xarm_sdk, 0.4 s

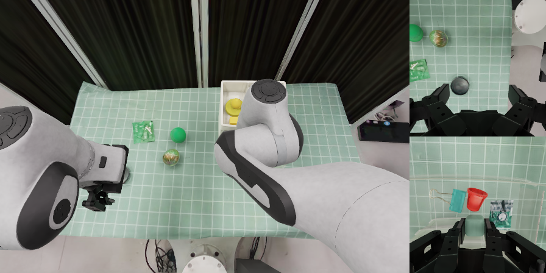R 491 -107 165, 0 0 -100, -2 100 0, 27. L 333 248 304, -1 -2 -100, -100 0 1, 85. Camera 233 5 869, 38 3 -92, 4 -100 -1
right.set_servo_cartesian([491.1, -106.7, 164.5, -179.9, -0.3, -178.8])
right.set_gripper_position(268)
left.set_servo_cartesian([333.2, 247.9, 304.5, 179.6, -1.2, -90.2])
left.set_gripper_position(850)

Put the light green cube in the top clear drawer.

right.set_servo_cartesian([489.4, -109.4, 166.8, -179.9, 0.2, -178.7])
right.set_gripper_position(1)
